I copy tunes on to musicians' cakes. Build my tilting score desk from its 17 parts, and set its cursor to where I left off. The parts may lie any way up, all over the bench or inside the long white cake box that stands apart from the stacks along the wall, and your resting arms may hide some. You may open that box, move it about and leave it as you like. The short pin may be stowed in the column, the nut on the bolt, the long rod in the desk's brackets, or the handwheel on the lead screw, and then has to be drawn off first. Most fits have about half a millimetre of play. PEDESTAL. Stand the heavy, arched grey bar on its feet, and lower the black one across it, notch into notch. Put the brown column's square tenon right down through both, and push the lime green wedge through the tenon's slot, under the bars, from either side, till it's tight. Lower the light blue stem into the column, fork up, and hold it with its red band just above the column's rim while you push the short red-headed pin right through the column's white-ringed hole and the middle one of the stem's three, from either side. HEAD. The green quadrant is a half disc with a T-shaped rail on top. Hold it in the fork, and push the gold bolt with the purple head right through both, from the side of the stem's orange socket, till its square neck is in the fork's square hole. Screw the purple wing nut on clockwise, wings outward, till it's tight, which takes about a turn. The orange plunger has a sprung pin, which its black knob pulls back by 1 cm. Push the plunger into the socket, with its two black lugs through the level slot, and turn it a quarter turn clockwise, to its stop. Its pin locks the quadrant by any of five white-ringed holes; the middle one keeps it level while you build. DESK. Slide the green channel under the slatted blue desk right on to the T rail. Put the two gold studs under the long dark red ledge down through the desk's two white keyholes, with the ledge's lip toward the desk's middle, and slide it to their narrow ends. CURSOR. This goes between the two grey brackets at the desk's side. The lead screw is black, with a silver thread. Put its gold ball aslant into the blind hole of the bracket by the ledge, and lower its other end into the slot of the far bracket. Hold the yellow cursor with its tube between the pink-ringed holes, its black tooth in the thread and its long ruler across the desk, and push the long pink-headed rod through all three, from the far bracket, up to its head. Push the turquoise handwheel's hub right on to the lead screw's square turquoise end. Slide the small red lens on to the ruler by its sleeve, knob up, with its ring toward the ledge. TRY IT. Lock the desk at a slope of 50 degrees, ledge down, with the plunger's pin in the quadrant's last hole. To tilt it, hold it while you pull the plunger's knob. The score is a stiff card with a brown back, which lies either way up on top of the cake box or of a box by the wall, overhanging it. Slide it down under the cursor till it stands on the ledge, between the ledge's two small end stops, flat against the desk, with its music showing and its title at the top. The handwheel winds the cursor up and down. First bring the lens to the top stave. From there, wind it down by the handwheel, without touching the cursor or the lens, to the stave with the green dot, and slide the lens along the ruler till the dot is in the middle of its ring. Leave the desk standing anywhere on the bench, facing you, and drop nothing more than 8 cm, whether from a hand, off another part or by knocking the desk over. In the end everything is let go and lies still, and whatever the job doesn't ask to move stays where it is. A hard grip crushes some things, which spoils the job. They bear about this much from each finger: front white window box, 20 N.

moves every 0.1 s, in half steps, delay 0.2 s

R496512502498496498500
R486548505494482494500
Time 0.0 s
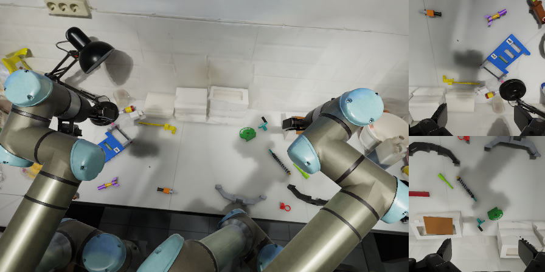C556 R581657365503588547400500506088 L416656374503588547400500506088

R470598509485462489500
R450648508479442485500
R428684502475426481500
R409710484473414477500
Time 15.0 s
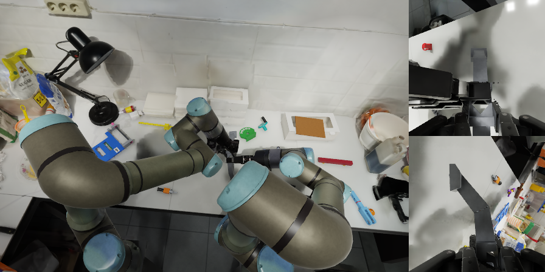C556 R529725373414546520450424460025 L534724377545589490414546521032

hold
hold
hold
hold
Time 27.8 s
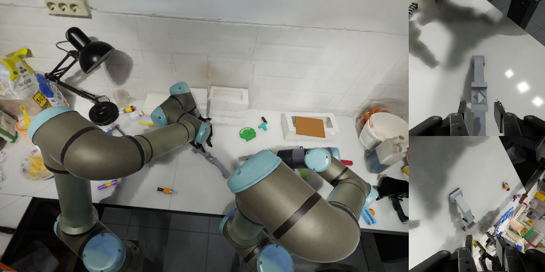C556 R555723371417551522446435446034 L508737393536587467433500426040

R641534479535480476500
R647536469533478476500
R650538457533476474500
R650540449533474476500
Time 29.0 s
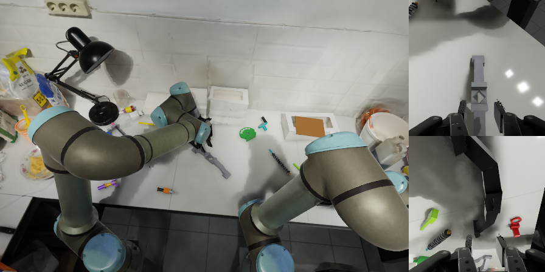C556 R627741343432569523467498406034 L508737393536587467433500426040

R531512472506494496500
R511506489
hold
hold
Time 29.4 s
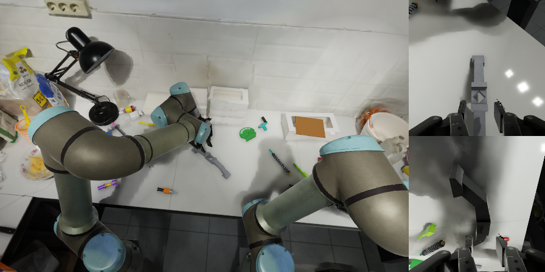C556 R634744337433571522472503404034 L508737393536587467433500426040

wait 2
R496512502500498500507
R494524502502498500507
R492532502500500500506
R494526502
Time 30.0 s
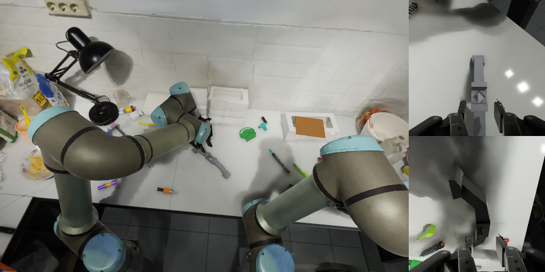C556 R633745338433571522472503404040 L508737393536587467433500426040

R494526502
R492528504
R490534504
R492526504
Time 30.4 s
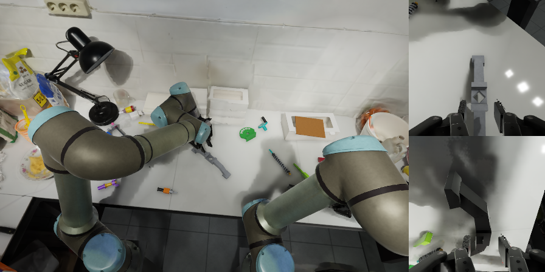C556 R632750338433571522472503404041 L508737393536587467433500426040

R488524505
R482522507
R482520507
R484516505
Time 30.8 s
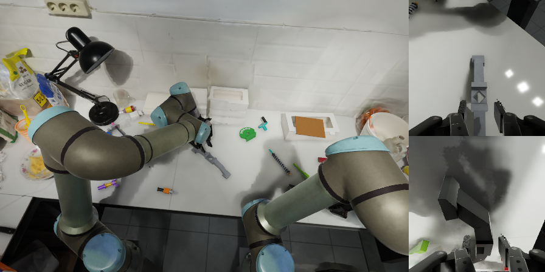C556 R630755339433571522472503404041 L508737393536587467433500426040

R486514505
R486514505
R490510504
R494508502
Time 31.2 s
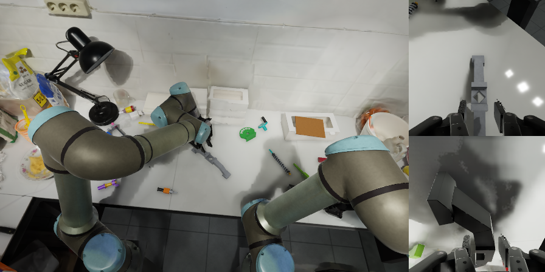C556 R628757340433571522472503404041 L508737393536587467433500426040

R496506502
R498504500
hold
R498502500502500502460
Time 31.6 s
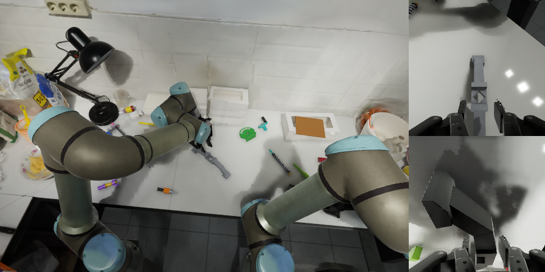C556 R627758340433571522472503404041 L508737393536587467433500426040

R500500500502500500460
R500500500500500500460
R500500500500500500475
R500500500500500500475
